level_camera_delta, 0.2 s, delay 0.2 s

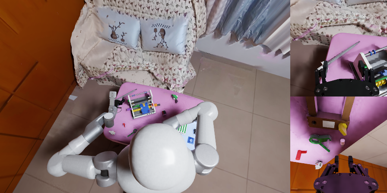R -73 1187 116, -48 87 -13, 26 0 -97, 22. L -228 1045 406, 6 58 81, 100 1 -8, 69. Camera 1262, -1 93 37, 100 2 0

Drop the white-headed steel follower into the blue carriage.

R496512498500499500499 L501498501501500500501
